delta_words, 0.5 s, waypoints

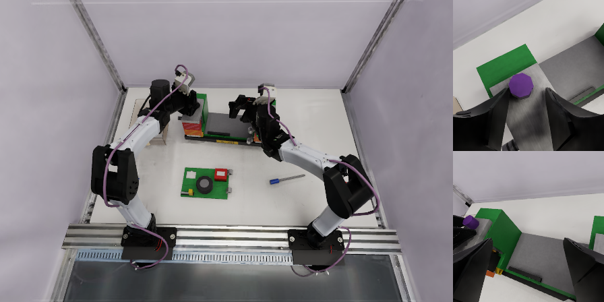R 56 712 611, -30 9 95, 90 37 25, 89. L -135 753 660, 55 37 75, 81 -1 -59, 45. Camera 956, 0 87 50, 100 1 0

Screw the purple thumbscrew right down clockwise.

R right 0 tipaway 0 open 1 L left 5 up 13 away 4 tipaway 2 ccw 12 close 45
